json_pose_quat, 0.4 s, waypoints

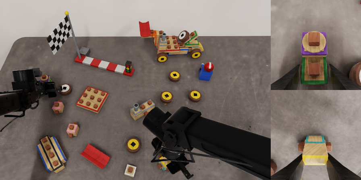R 214 -113 55, 0 1 -100, -88 -48 0, 31. L 535 341 20, 71 4 -71, 6 -100 0, 40. Camera 19 -5 714, 58 -3 -81, -4 -100 0
{"right": {"position": [0.214, -0.113, 0.055], "rotation": [0.004, -0.861, 0.509, 0.004], "gripper": 0.031}, "left": {"position": [0.535, 0.341, 0.020], "rotation": [0.012, -0.923, -0.029, -0.383], "gripper": 0.040}}

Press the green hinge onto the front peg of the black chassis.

{"right": {"position": [0.213, -0.114, 0.051], "rotation": [-0.002, -0.861, 0.508, 0.006], "gripper": 0.019}, "left": {"position": [0.535, 0.341, 0.018], "rotation": [0.012, -0.923, -0.029, -0.384], "gripper": 0.037}}
